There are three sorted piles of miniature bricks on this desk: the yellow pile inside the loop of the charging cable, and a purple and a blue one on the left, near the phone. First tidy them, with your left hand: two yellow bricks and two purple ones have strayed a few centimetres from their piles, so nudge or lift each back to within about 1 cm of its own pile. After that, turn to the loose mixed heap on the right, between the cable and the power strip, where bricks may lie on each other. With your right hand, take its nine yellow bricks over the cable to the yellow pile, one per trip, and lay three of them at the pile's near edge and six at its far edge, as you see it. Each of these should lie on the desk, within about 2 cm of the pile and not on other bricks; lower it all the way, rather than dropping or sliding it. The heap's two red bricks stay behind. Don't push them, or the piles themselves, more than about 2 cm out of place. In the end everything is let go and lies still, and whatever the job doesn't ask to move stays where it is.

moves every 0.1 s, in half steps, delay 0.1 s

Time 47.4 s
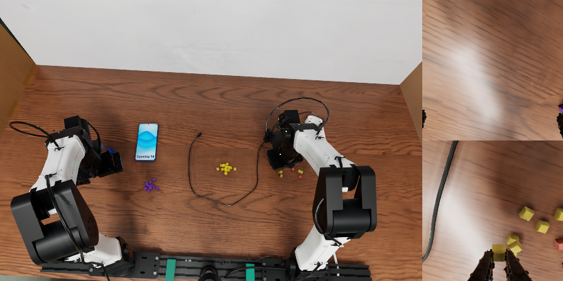C563 R558714330499600504595500532007 L419705318501600498595500532095

R356478505506490504500
R352478505506492506500
R362484498504494504500
R370486496504494504500
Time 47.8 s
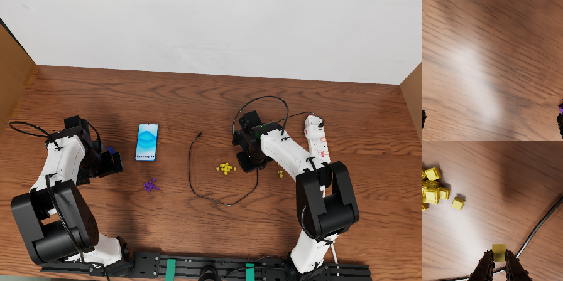C563 R533713328497600504590501543007 L419705318501600498595500532095

R388486501504496504500
R404488502504498504500
R446504494502502502500
R477516487498504500500
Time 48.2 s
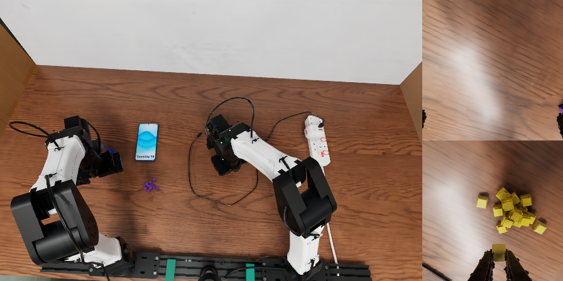C563 R516714326497600503588501548007 L419705318501600498595500532095

R496516492
R502516496
R502514496498502500500
R504510496
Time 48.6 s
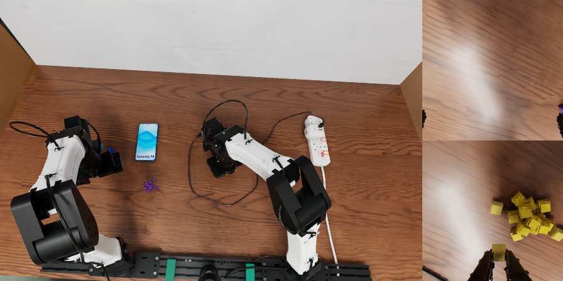C563 R516717326497600502589501546007 L419705318501600498595500532095

R502506496
hold
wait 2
R498506500
R494512502500500504500
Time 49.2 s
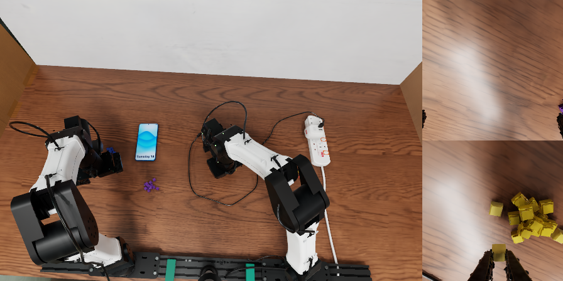C563 R516718326498600502589501546007 L419705318501600498595500532095

R496520500498500502500
R500528496494500498500
R502528494494500498500
R500522496
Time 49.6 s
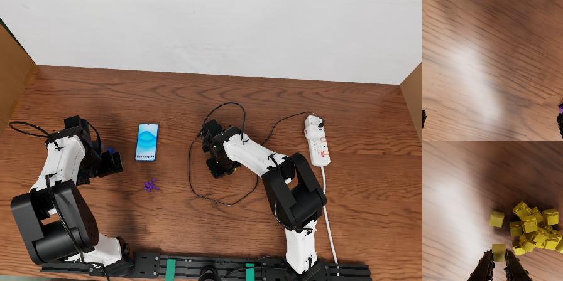C563 R515721326499600500589501546007 L419705318501600498595500532095

R498514498
R500510496
R502508494
R500506494
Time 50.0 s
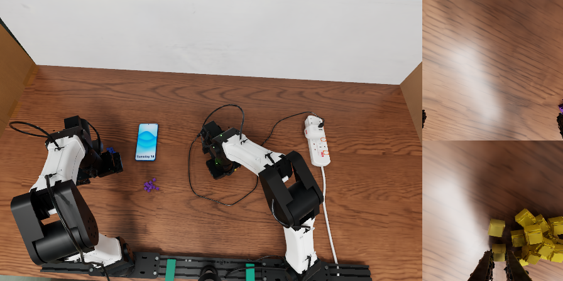C563 R515723326498600500589501546007 L419705318501600498595500532095

R500504496
R500504496
R500504496
R500502496
R500502496
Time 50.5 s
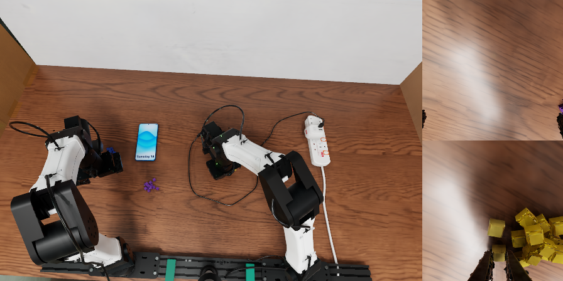C563 R515723326498600500589501546007 L419705318501600498595500532095

R500502496
hold
hold
R500502496
hold
hold
R500502496496500500506
R500502496496500500506
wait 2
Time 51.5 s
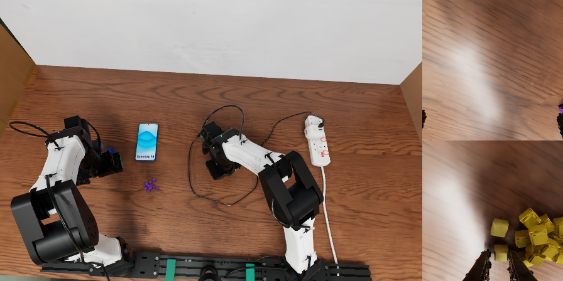C563 R515723326497600500589503546012 L419705318501600498595500532095

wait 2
R498474506506500502500
R495446512512500507500
R496436510512500507500
R496424508514500507500
R521424515516494507505
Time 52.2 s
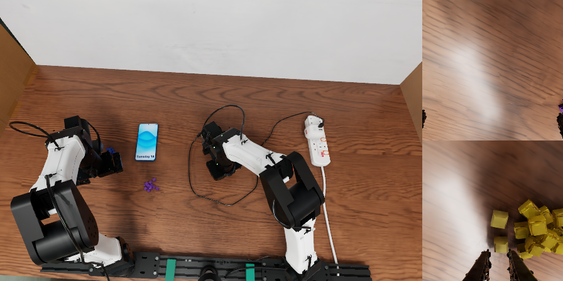C563 R515721325498600499589503546012 L419705318501600498595500532095

R547430520516490507505
R591446520514480503500
R627456520512472499500
R649464519512464497500
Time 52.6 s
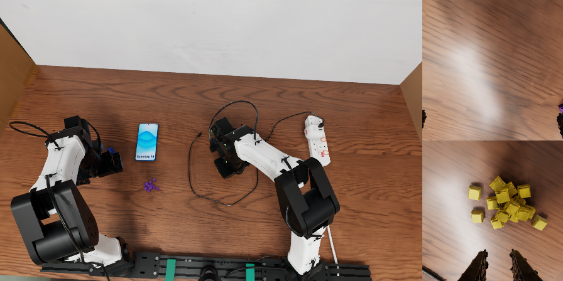C563 R527716325496600500587503549016 L419705318501600498595500532095

R657466519514456495500
R657466521514452495500
R655468521516450495500
R637484518512452493500
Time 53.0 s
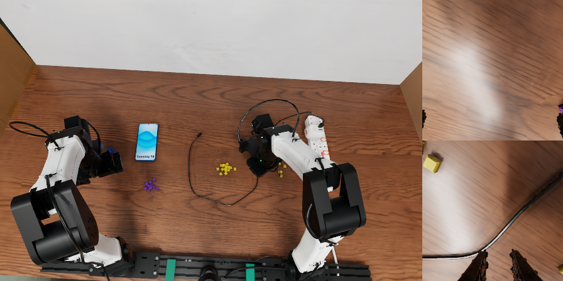C563 R553715327497600499579503561016 L419705318501600498595500532095

R621498511506454494500
R578502508506464494500
R550506508506472496500
R526510505504480496500
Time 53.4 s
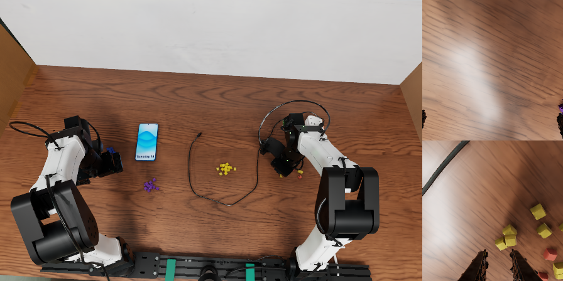C563 R567716328497600500569502572016 L419705318501600498595500532095

R518510503502488496500
R514504503502494496500
R514500505502496496500
R514498505
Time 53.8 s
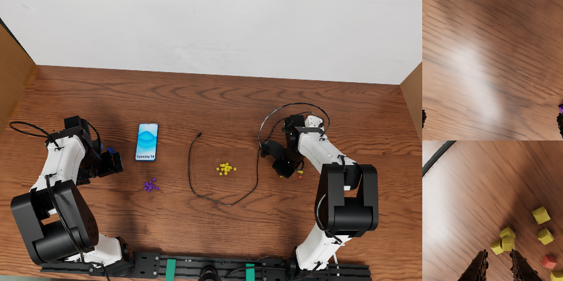C563 R567718328497600499566503575016 L419705318501600498595500532095

R514496507504498496500
R514492507506498496500
R514492507506498496500
R514492507504498496500
R514492507504498496500
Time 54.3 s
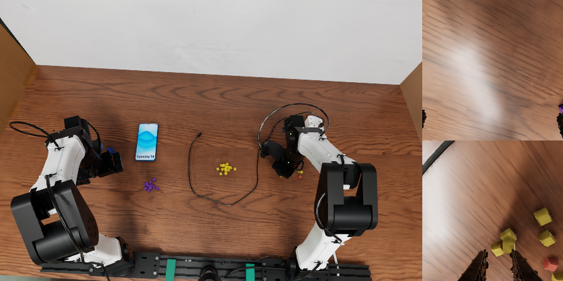C563 R567719328497600499566503575016 L419705318501600498595500532095

R512492507504498496500
R510492508
R506492506
R504492506
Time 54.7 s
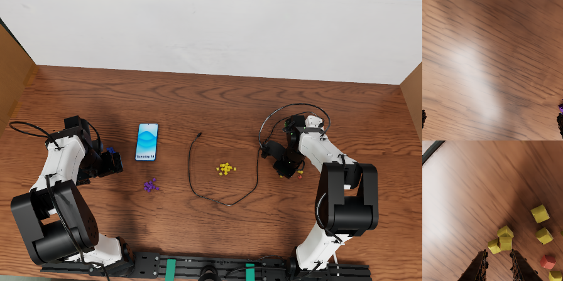C563 R569719328498600499565503576016 L419705318501600498595500532095

R502492506
R500492506
R500492506
R500492506
R500494506
R500494506
R498494506
R498494506
R500494504
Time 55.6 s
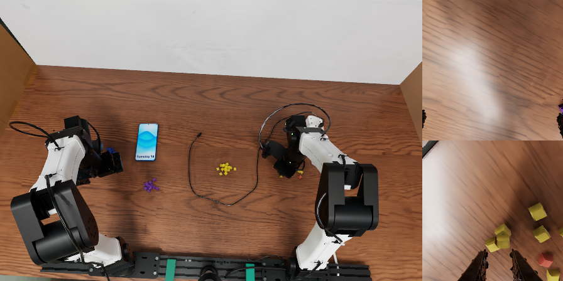C563 R569718328498600499565502576016 L419705318501600498595500532095

R500496504
R500496504
hold
hold
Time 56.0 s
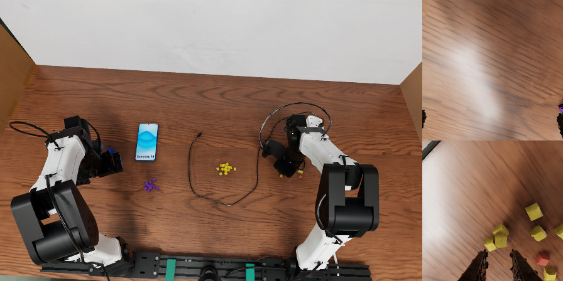C563 R569718329498600500565501576016 L419705318501600498595500532095

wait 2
R502508500500496500500
R502512500498492498500
R502518498496492498500
R502524494494494498500
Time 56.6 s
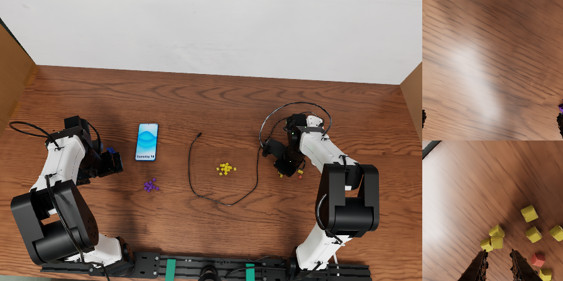C563 R569718329499600501564500577016 L419705318501600498595500532095

R502528494494496498500
R500530492492496498500
R499530488490496500500
R499530486488498501500
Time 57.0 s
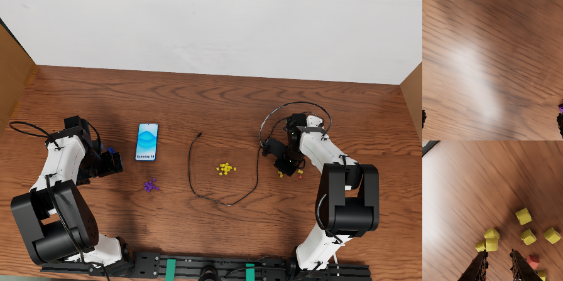C563 R569718330499600502563499578016 L419705318501600498595500532095

R499526486490498500500
R499524488490498500500
R499524488492498500500
R499524488492498500500
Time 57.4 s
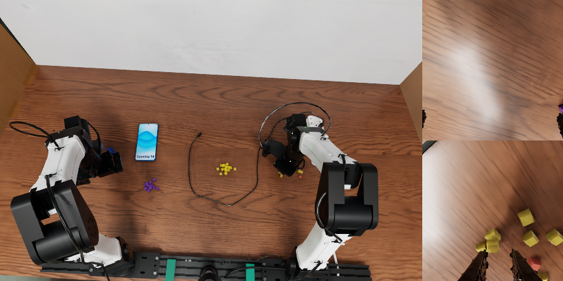C563 R569719330499600501562500578016 L419705318501600498595500532095

R500520490492498500500
R500514492
R500506494
R500502496
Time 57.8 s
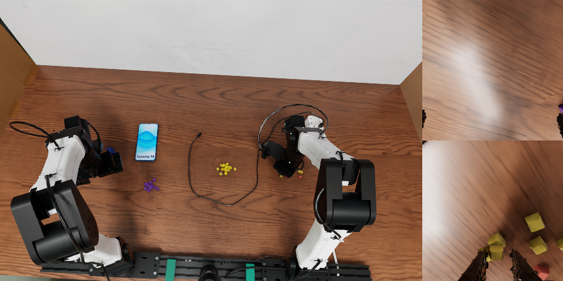C563 R569721329499600498562502579016 L419705318501600498595500532095

hold
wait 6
R500500498500500500490
R500500498500500500490
hold
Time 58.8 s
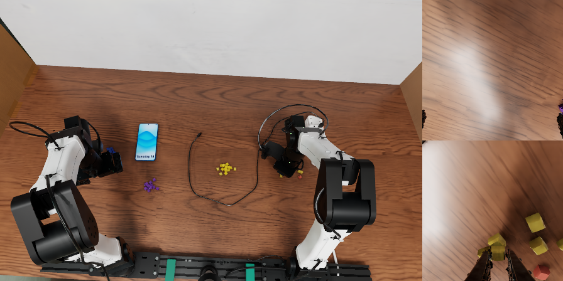C563 R569721329499600498562502579007 L419705318501600498595500532095

hold
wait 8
R500474504508500500500
R498450510516500499500
R498438508518500499500
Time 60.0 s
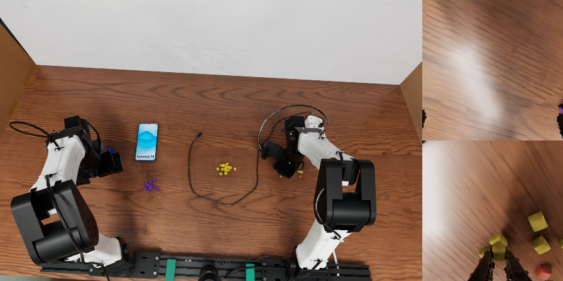C563 R569720329499600499562501579007 L419705318501600498595500532095

R498434508516500499500
R476456503510500500500
R452472506508500502500
R415482514506502502500
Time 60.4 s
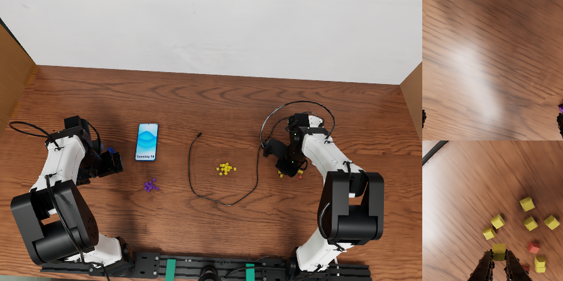C563 R568713329499600504561497579007 L419705318501600498595500532095

R383486519504502504500
R363486516504506504500
R353486517504510506500
R352490511504512506500
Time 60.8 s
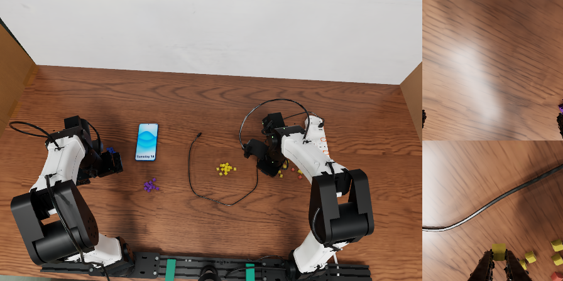C563 R547713329498600505557497582007 L419705318501600498595500532095

R354492507502512506500
R372494506502514506500
R386496507502514506500
R428508501500512504500
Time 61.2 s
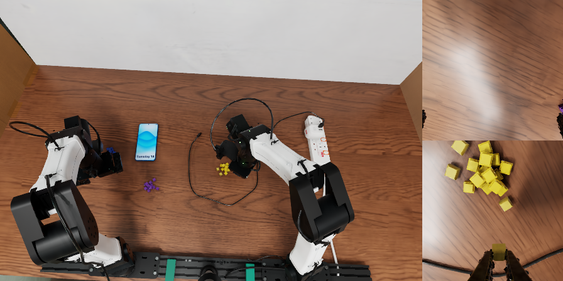C563 R527713327497600504558499582007 L419705318501600498595500532095

R460522492496510500500
R478522495496510500500
R482522499496506500500
R484518501
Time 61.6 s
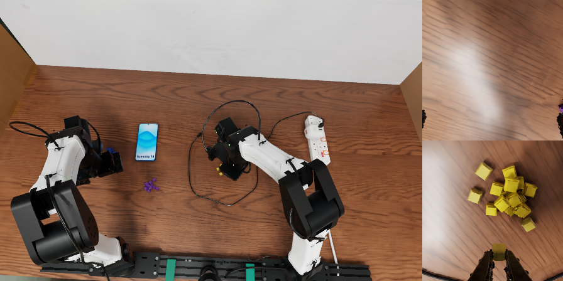C563 R524716326498600501561500580007 L419705318501600498595500532095

R484514501
R484508503
R484508501
R484508501
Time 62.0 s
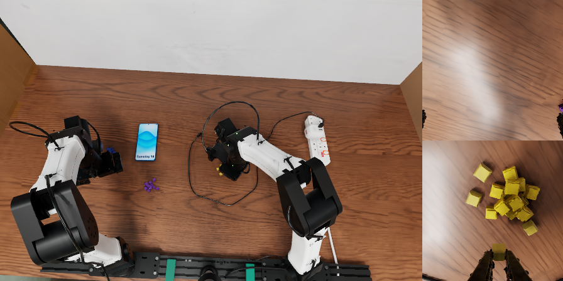C563 R524717326498600501561500580007 L419705318501600498595500532095

R484508501
R484506499
R486504501
R490500502
R492498504
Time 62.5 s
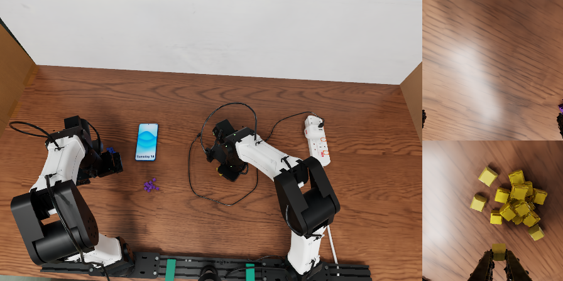C563 R523718325499600500561500579007 L419705318501600498595500532095

R494496504
R494496504
R494496504
R494496504
R496496504
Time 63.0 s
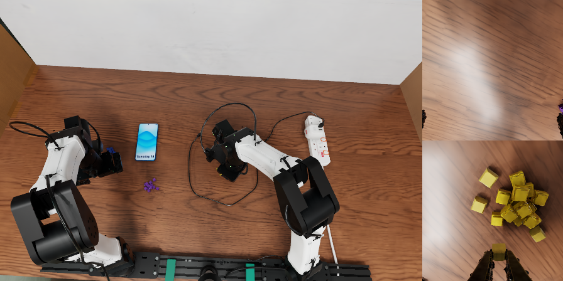C563 R523718325498600500561501579007 L419705318501600498595500532095

R496496504
hold
hold
hold
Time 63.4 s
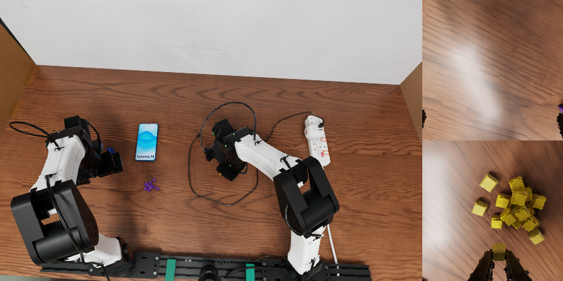C563 R522718326498600501561501579007 L419705318501600498595500532095

hold
R500512500498500498500
R500526500
R500528500496500498500
R502526496496500496500
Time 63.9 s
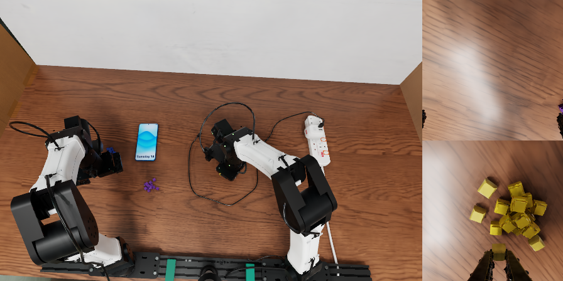C563 R522720327498600501561501579007 L419705318501600498595500532095

R504518494
R502514496
R504508498
R506508496
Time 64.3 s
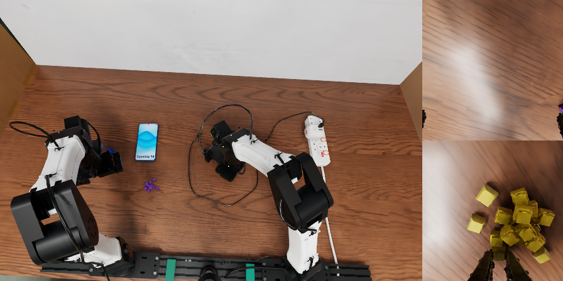C563 R522722327498600500561501579007 L419705318501600498595500532095

R506508494
R506506494
R506506494
R506506494
R506506494
R506506494
R506506494
R506506494
R506506494
R504504496
R504502496
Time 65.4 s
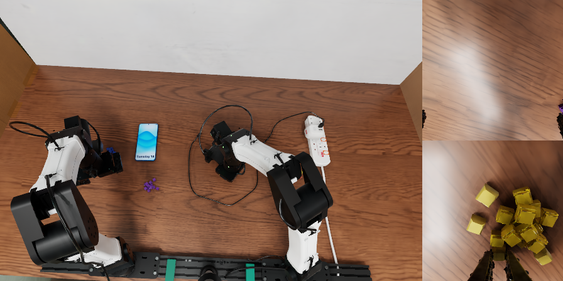C563 R522723326498600499561501579007 L419705318501600498595500532095

R504502496
R502502496
R502502496
R502502496
R502502496
R502502496
R502502496
hold
R502502496
R502502496498500500510
R502502496498500500510
R500500500498500500507
R502500504
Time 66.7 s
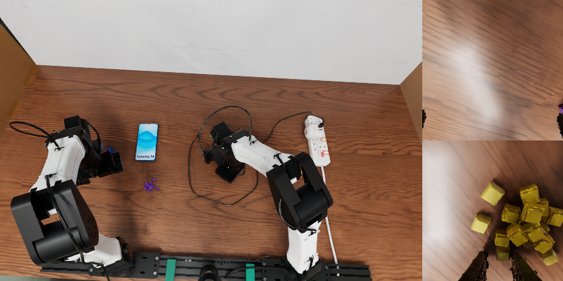C563 R522723325498600498561502579016 L419705318501600498595500532095

R502500504
R502500504
R500472510506502504500
R497446514512502507500
R499434512512502507500
R499424512514502507500
R521430521514514507496
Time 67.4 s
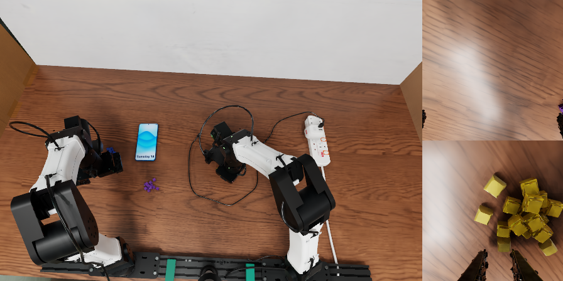C563 R522719324498600499561502579016 L419705318501600498595500532095

R545442530514528507500
R586454536512548505500
R620462539508566504500
R642464542508578504500
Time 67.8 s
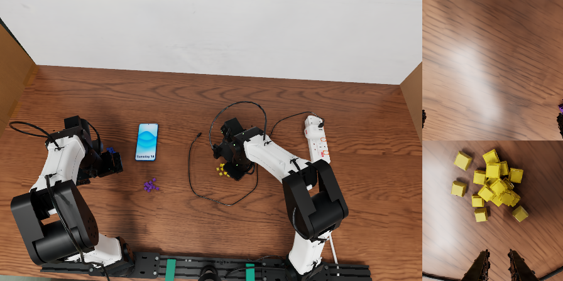C563 R533716326497600501576501565013 L419705318501600498595500532095

R650466543510584504500
R650468549510584504500
R647472557510584502500
R631476554510574502500
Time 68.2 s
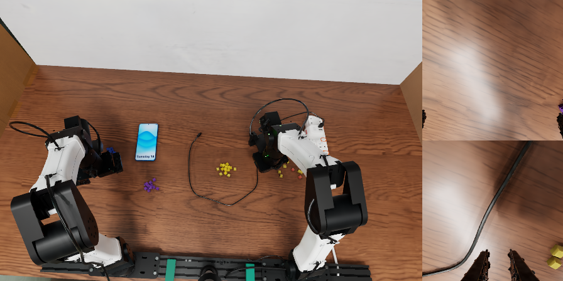C563 R559716330498600502597501525013 L419705318501600498595500532095

R615478553510566502500
R575494531506544500500
R545506512502528500500
R522506509502514500500
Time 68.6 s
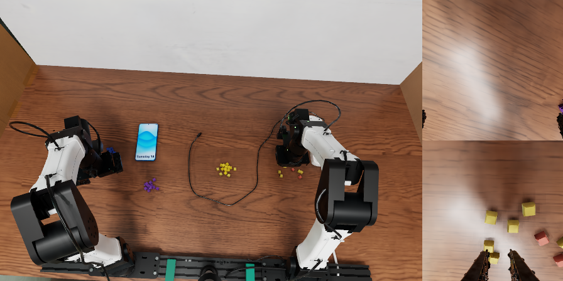C563 R572717332499600502600501499013 L419705318501600498595500532095

R518508509502508500500
R516506509500506500500
R515502511
R515496513504506500500
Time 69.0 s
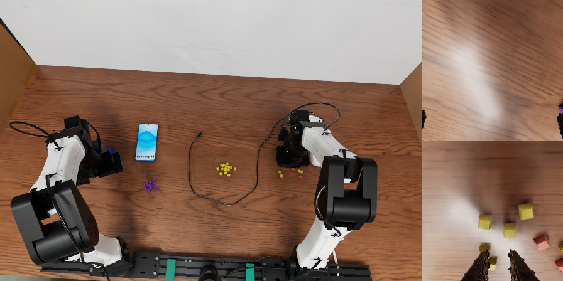C563 R572719332499600500600501497013 L419705318501600498595500532095

R515490515506506500500
R515490515506504500500
R515490515506504500500
R515490515506504500500
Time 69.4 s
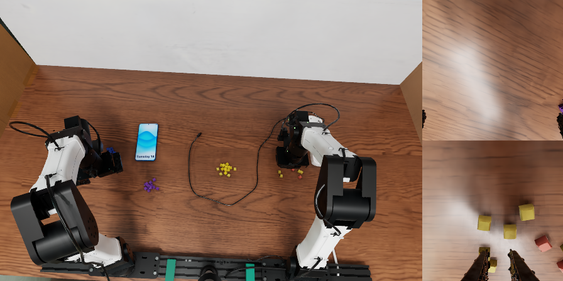C563 R572720332499600500600501496013 L419705318501600498595500532095

R511490514
R507490514
R503490512
R503490512
